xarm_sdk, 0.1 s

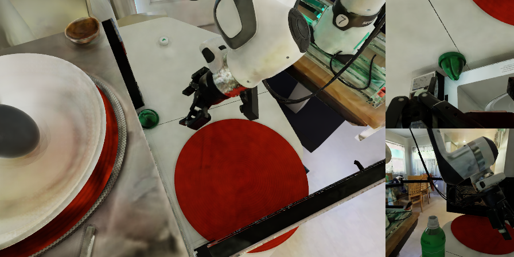R 567 -108 123, 40 -41 -82, 71 70 0, 83. Camera 768 160 696, -28 -33 -90, -75 66 0
arm.set_servo_cartesian([567.4, -108.1, 122.6, 179.8, 34.9, 134.4])
arm.set_gripper_position(848)

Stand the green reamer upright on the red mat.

arm.set_servo_cartesian([591.5, -158.3, 81.1, 179.6, 36.7, 140.3])
arm.set_gripper_position(845)
